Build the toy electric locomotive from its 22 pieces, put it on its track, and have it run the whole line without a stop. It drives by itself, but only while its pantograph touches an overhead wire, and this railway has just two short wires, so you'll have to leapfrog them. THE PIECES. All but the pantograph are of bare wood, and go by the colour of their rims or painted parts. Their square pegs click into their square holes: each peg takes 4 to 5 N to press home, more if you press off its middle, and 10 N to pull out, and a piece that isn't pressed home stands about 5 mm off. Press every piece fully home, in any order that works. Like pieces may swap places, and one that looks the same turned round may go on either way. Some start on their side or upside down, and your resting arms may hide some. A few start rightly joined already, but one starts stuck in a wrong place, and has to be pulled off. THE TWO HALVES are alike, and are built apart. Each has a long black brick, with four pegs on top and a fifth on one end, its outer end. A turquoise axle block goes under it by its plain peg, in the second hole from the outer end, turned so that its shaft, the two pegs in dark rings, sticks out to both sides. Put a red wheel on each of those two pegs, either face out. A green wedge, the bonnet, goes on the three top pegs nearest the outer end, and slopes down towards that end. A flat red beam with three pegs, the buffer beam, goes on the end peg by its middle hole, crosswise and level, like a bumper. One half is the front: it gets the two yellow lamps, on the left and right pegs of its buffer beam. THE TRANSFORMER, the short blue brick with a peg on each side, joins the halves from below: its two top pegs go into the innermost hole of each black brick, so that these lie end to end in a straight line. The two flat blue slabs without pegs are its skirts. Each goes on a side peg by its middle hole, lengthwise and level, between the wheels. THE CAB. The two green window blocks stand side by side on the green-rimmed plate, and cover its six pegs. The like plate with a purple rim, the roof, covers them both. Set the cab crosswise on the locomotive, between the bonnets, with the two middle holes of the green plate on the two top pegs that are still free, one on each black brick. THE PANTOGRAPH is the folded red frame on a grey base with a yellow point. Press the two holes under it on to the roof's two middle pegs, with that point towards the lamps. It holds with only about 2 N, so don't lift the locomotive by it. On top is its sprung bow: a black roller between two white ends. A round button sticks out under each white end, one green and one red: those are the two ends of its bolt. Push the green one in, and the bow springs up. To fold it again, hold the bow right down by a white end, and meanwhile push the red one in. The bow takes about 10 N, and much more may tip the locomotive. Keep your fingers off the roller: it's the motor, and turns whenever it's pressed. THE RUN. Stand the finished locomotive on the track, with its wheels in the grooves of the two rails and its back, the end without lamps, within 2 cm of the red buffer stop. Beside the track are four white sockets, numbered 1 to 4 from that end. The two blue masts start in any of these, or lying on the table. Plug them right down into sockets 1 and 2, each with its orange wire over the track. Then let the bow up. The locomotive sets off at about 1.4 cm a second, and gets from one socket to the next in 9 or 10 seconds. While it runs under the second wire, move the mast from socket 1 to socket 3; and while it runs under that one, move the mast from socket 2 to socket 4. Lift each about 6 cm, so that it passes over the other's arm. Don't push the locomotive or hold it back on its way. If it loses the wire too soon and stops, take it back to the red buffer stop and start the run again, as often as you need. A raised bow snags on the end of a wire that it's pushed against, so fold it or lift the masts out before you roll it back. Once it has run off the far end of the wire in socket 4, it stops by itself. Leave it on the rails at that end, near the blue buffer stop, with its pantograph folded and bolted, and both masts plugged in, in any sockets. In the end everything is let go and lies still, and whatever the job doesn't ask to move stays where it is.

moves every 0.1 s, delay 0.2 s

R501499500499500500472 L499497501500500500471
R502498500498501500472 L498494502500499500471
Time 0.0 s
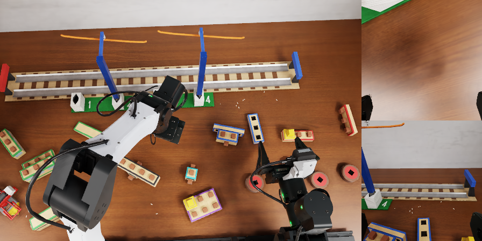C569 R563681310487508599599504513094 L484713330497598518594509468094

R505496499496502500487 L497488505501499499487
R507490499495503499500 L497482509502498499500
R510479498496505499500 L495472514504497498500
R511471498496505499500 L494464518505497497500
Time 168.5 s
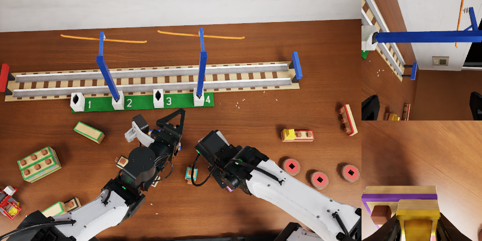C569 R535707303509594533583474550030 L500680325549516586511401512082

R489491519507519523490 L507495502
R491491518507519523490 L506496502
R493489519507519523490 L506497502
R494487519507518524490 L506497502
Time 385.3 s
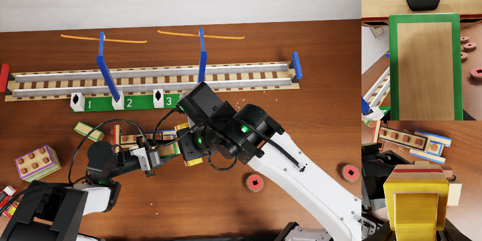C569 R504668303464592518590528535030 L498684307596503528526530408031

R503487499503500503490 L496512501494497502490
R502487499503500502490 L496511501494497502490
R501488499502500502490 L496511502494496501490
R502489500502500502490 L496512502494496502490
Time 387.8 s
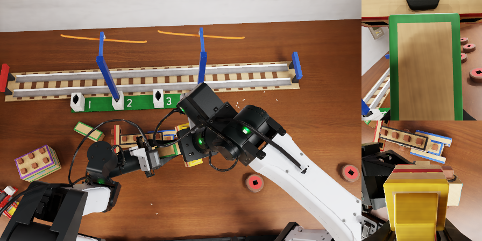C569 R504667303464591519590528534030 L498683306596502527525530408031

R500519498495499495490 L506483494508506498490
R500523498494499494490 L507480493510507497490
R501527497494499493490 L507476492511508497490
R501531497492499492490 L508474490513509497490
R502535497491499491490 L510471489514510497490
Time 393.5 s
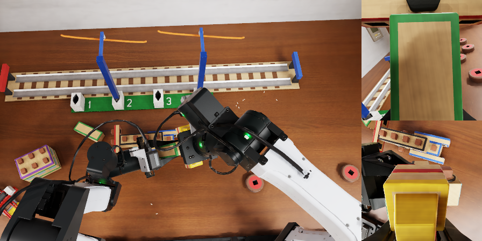C569 R505668302464591521590527534030 L499683306597501526524532408031

R498504502497498499490 L501493499502501499490
R498501502498498499490 L501495500501500499490
R498498503499498500490 L500497501499499499490
R498497503 L499499502499498500490
R498497503 L499499502
R498497503 L499499502
R498497503 L499498502
R498497503 L499499501
R498497503 L499498501
R498497503 L499498501
R498497502 L499498501
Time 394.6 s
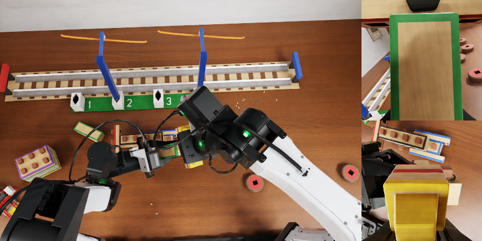C569 R505668302465592519590527534030 L499683306597501526524532408031

R498497502 L499498501
R498497501
R498498501
R498498501
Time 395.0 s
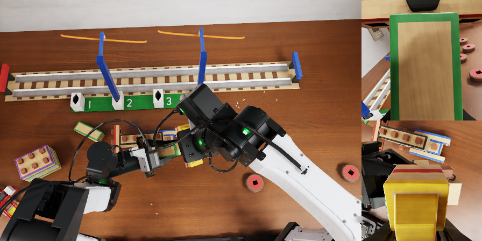C569 R504667302465592519590527535030 L499683306596501527525532408031

R499499501
R498499501
R498499501
hold
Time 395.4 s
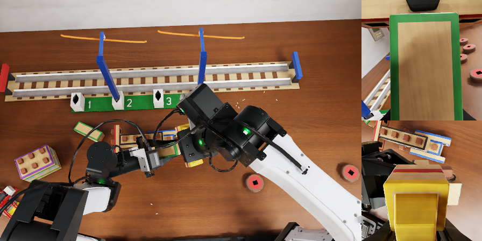C569 R504667302465592519590527535030 L498683306596501527525532409031

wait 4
R499500501501501501519
R499500501500501501519
R499500500500501501516
R501504498 L502494503503501499490
R502507498 L502493503503501499490
R502507498 L502494503503501499490
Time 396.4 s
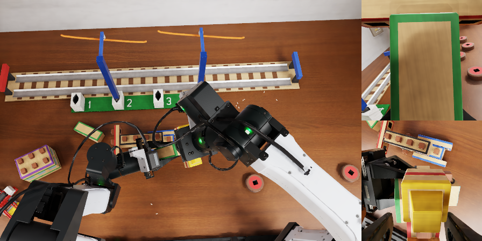C569 R504665303463591521589528536048 L498684306596503528526528408031

R502507498 L502494503503501499490
R502507497 L502494503503501499490
R502507497 L502494503503501499490
R502507497 L502494503503501499490
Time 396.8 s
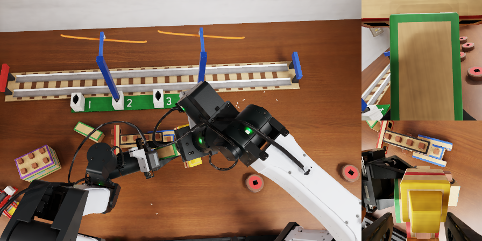C569 R504665303463591521589528536048 L498684306596503528526528408031

R502507497 L502494502503501499490
R502507497 L502494502503501499490
R502507497 L502494502503501499490
R502507497 L502494502
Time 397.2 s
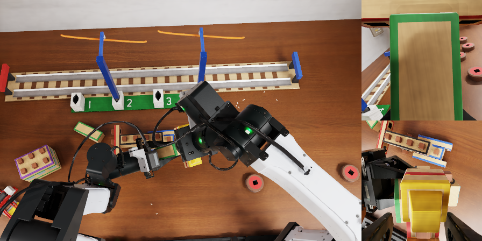C569 R504665303463590521589528536048 L498684306596503528526528408031

R502507497 L502494502
R502507497 L502494502
R502507497 L502494502
R502507497 L502494502
R502507497 L502494502
R503504496499501499500 L502494502
R504501496499501500500 L502495502
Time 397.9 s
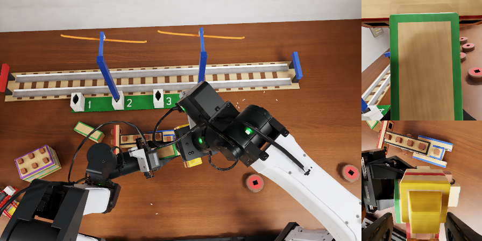C569 R504665303463590521589528536048 L498684306596502528526529408031

R506493495501501502500 L502496502
R508488495502501503500 L502497501
R511482493503501504500 L502499504500500500490
R513479491504501504500 L503500507
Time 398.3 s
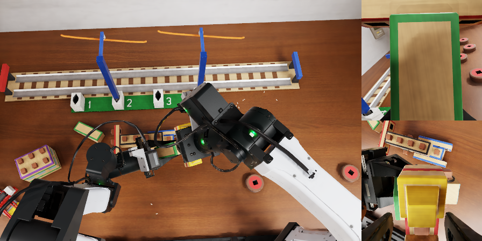C569 R504663303461589523588529536048 L498683306596502528526530408031

R514478490503500503500 L505503512498499502490
R514477491502500503500 L506505516496498503490
R509480495500500500500 L508506522497496504490
R503481499498498498500 L510506527498495506490
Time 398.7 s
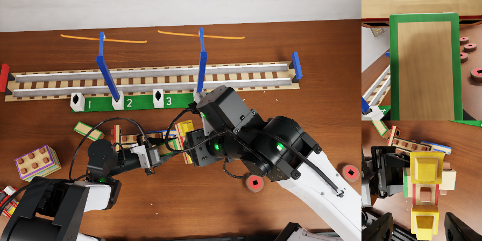C569 R509656300458586527588532537048 L498684308596504528526526407031

R500485501496498496500 L513511533496495509490
R499491505494498494500 L515512538496494511490
R498497505495498495500 L512507530501495508490
R505500511497502497500 L512508529500495511490
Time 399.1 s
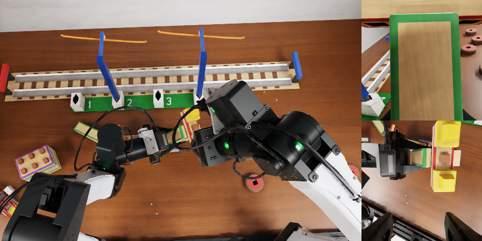C569 R512650298460588525589530535048 L501689317594514531529517406031

R514502516497506497500 L514515531495495515490
R512502514497505498500 L512509526499496512490
R517505517498507498500 L511504524503497512490
R523509519499510498500 L510508519500498513490
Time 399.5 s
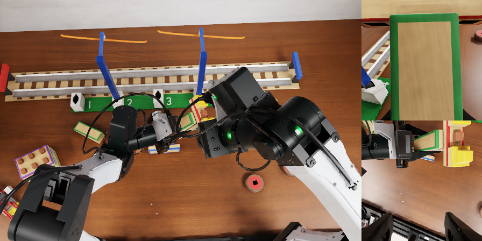C569 R516650302465590524592528529048 L505694326589529534532511406031

R526511519499511498500 L512508518499500513490
R530514517499512498500 L510506516500500513490
R534514516499513498500 L509504513500501514490
R537514516499514498500 L509504511500502514490
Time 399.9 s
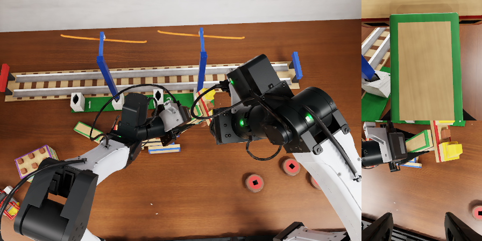C569 R524651308469591528595528517048 L507698331583544534534509406031

R538514514499514498500 L509502510501503514490
R539515512499514498500 L508502507500504515490
R539515510499514498500 L507502505500504515490
R540516507499514498500 L506500503500505515490
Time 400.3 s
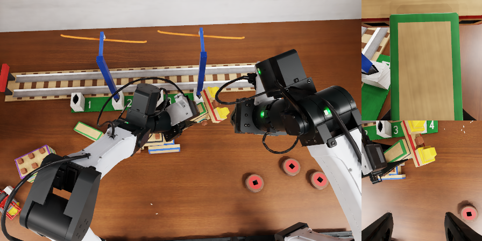C569 R536655313474591533596528499048 L508701334575559530533506406031

R541516505499514497500 L505499501499506517490
R532514503499511497500 L505497501501506514490
R529513502499509497500 L504495499501507514490
R529513501499510497500 L500495494498508517490
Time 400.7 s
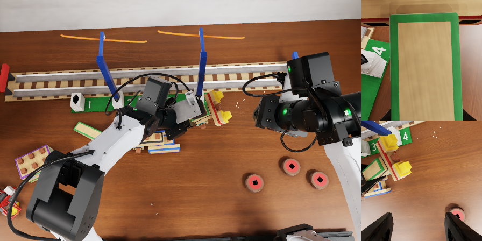C569 R549658316481591537594528482048 L509702333563574523529504404031

R526513500498509497500 L498494490497510519490
R520511499498506498500 L498491490498512519490
R512508499499503498500 L497489490499512517490
R507507499 L496489491500512515490
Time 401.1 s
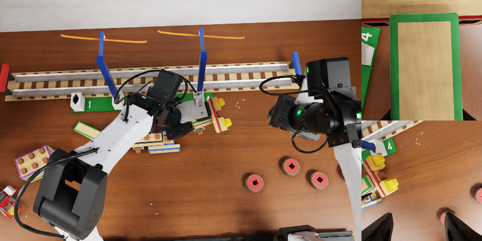C569 R558661317486591539592527471048 L507701329548587512523501403031

R503505499 L496492492500511513490
R503505499 L497495493500510511490
R502505499 L499502495501508508490
R502505499 L501506497501506505490
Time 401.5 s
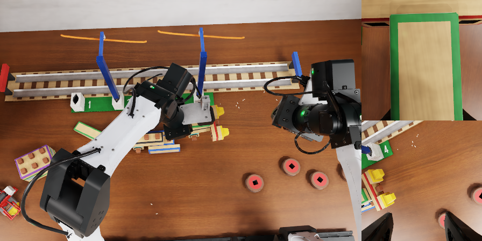C569 R560661317487591540591527469048 L504698325533594504514499401031

R503505499 L502508497500505503490
R503505499 L502507497499505502490
R502505499 L503508496499505501490
R502505499 L504509496500504501490
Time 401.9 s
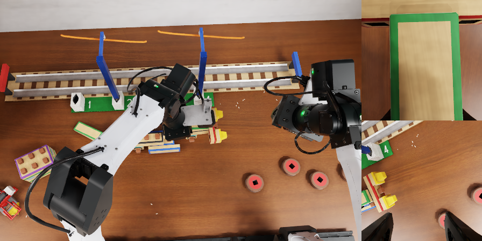C569 R560661317487591540591527469048 L503699324528596503511500401031

R502505499 L503510496500504500490
R502505499 L502512493499504501490
R502505499 L500512491497504501490
R502505499 L501510491497504501490
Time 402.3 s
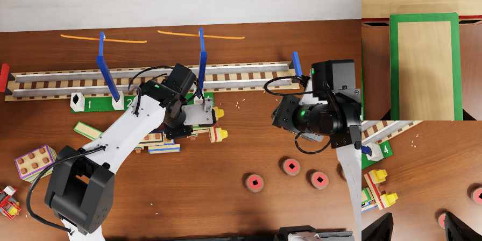C569 R560661317487591540591527469048 L504700326529596505510502401031

R502504500 L501509491497504501490
R501502500 L501508491497503501490
L501508492497503501490
L501508492497503501490
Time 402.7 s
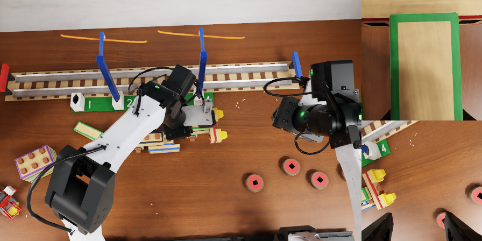C569 R560662316488591539592526469048 L504701325529596505510502401031

L501508492497503501490
L501508492498503501490
L501507492498503501490
L501507492498503501490
L501506493498503501490
L501506493498503501490
L501505493498503501490
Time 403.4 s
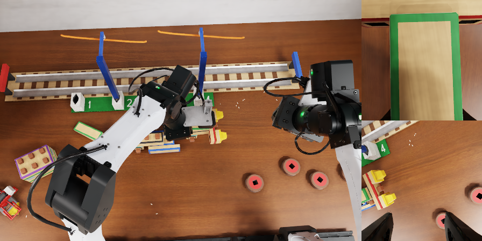C569 R560662316488591539592525469048 L504701325528596504510501400031

L501505493498503501490
L501505493498503501490
L501505493498503501490
L501505493498503501490
L501505494498502501490
L500504495
L500502497
L500501498
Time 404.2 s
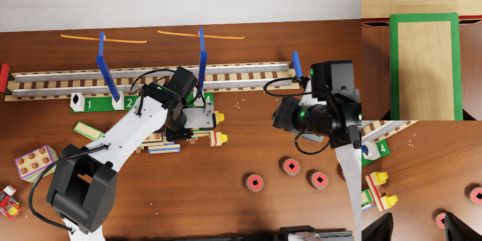C569 R560662316488591539592525470048 L504702324528596503508501400031

L500501498
L500501498
L500501498
L500501498
L500501498
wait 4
L500503500
L500505500
L501509501
L502510503501501499490
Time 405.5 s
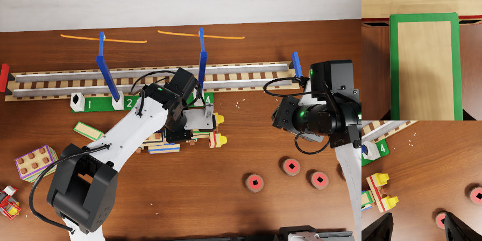C569 R560663316488591539592525469048 L504703323527596501507499400031

L502510502
L501508502
L501507502
L502507502502500498490
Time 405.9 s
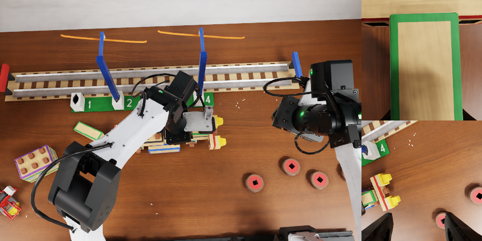C569 R560663316488591539592525469048 L504707323527596501507499400031

L501508502
L501505501
L501501503
L502499503
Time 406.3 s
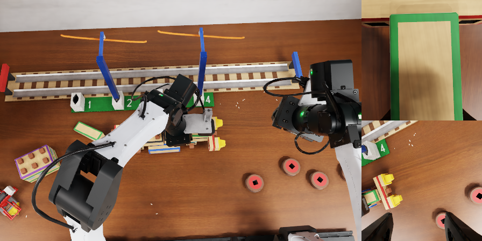C569 R560663316488591539592525469048 L504710323527596502507500400031

L502499503
L502499503
L502499503
L502499503
L501499502
hold
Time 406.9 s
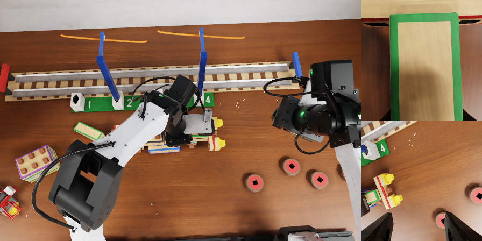C569 R560663316488591539592525469048 L504710323528596502507501400031

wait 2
L499500502
L497500502500498500490
L496500502
L495500503499497500490
L496500503499497500490
L496500503499497500490
L496500503500497500490
L496500503
L496500503500497500490
L496499502499497500490
L496499502499497500490
L497499502
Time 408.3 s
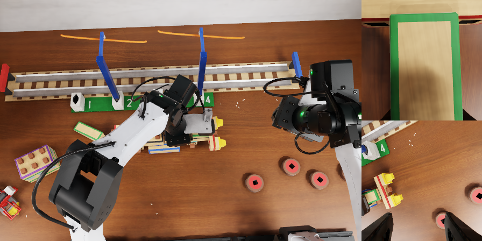C569 R560663316488591539592525469048 L504710323528596503507501400031

L497499502
L497499502
L497499502
L498499501
L498499501
L498499501
L498499501
L498499501
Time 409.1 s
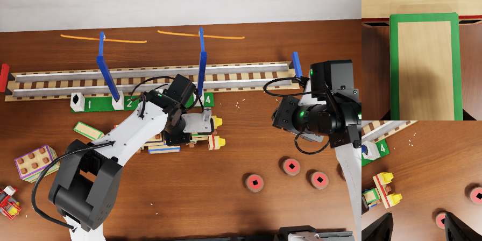C569 R560663316488591539592525469048 L504710324528596503508501400031

hold
hold
hold
hold
L500501501
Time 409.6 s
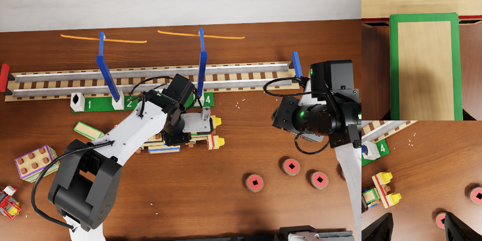C569 R560663316488591539592525469048 L503710324528596502509500400031

L500502501
L500504500499500501490
L500505499
L500506499
L500505500
L500504500
L500504500
L500504500
L500504500
L500504500
L500504500
L499503499
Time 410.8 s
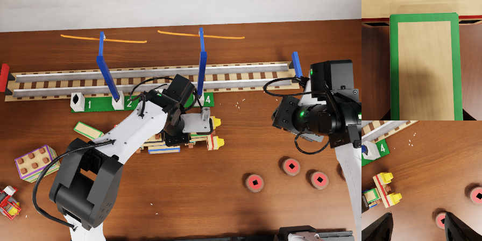C569 R560663316488591539592525469048 L503711323528596501509499400031

L499501499
L499501499
L499501499
L499501499
L499501499
L499501499
L499501499
L499501499
L499501499
L499501499
L498506497498500501490
L497512495497500502490
L495516493496500503490
L494521490494500503490
L493525488493500504490
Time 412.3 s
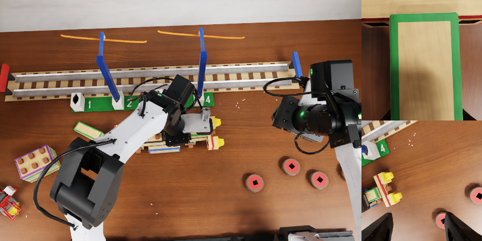C569 R560663316488591539592525469048 L503712324528596502509499400031

L492528487492500505490
L492525487492499504490
L492524487493500505490
L492524487493500506490
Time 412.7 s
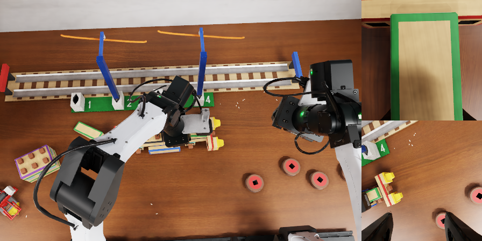C569 R560663316488591539592525469048 L503713324529596501509499400031

L492524487493500506490
L495517491495500505490
L497509495497500504490
L498503498499500503490
L500497501501500502490
L500497501
L500497501
L500497501
L500497501
L500497501
L500497501
L499497502
L500497503
L500497503
L500497503
L501497503
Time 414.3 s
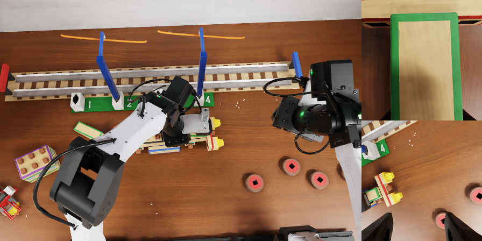C569 R560663316488591539592525469048 L503713323529596501510499400031

L501497503
L501497503
L500499502
L500500500
L500500500500500500519
L499500499500500500519
L500500500500500500516
L502499500
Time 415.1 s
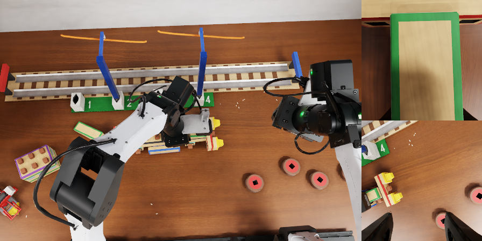C569 R560663316488591539592525469048 L502713323527596502510499400041

L503499499
L503499499
L503496499499500497500
L502492499500500496500
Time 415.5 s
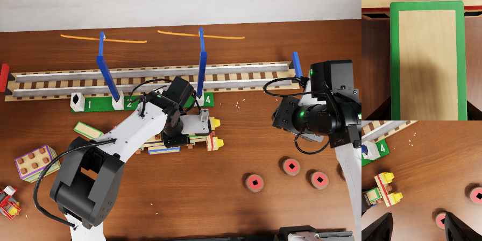C569 R560663316488591539592525469048 L501713323525597502510499401049

L500485499500500495500
L500479499501501494500
L498468500502501492500
L497459501504501489500
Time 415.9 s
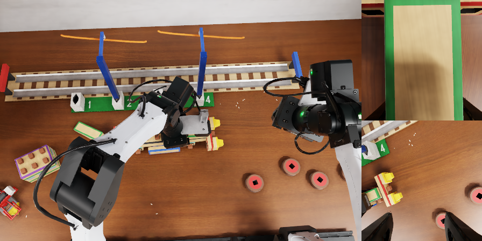C569 R560663316488591539592525469048 L501713322524597500510498401049

L496453502505501488500
L496452500505502487500
L498456501504502491500
L499458503503503495500
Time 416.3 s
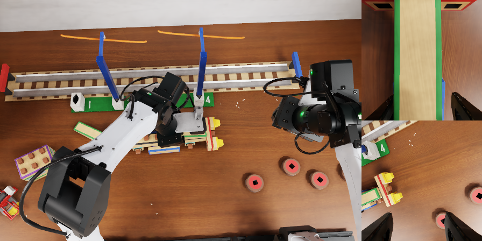C569 R560663316488591539592525469048 L497705321528596501512498401049

L498464508502503498533
L495468511503502501533
L483479517504500501516
L472489519503499502500
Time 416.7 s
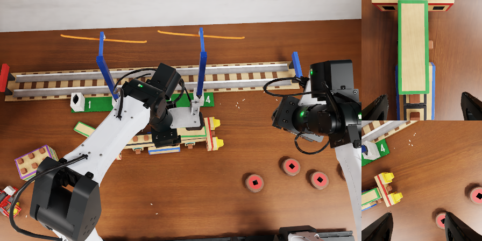C569 R560663316488591539592525469048 L495694320528596500512496401074

L462497519502498502500
L460499518503498502500
L462500516503499502500
L461500512502499502500
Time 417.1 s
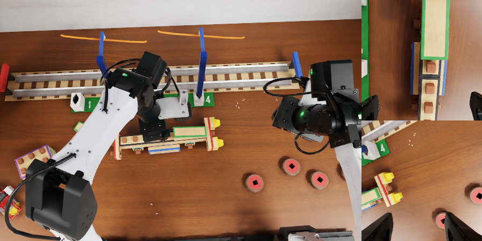C569 R560663316488591539592525469048 L485690325523597503516499401082

L460500509502499502500
L458500508502499502500
L469500505
L469500501501500501500
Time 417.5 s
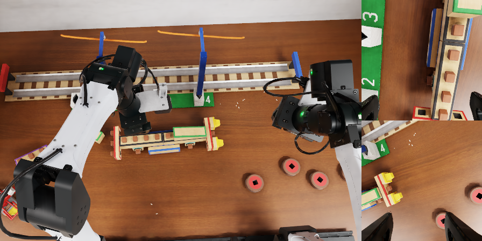C569 R560663316488591539592525469048 L472691330519598506522502402082

L466500499501500501500
L458501498501499501500
L467500497
L468499494501500501500
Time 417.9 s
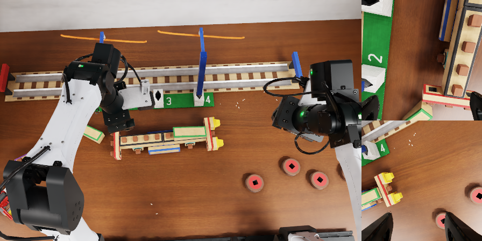C569 R560663316488591539592525469048 L460691332516599507526503403082

L467498492501500501500
L459498490500499502500
L469497491
L470497490501500501500
